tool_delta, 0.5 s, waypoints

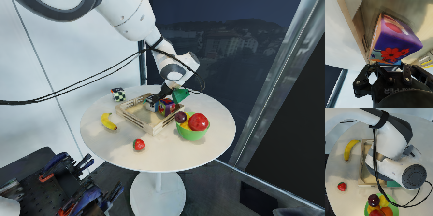R -27 338 675, -48 80 35, -59 0 -81, 68. Camera 397, 1 49 87, 100 -3 0

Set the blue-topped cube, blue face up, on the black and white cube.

R444511475497504499459
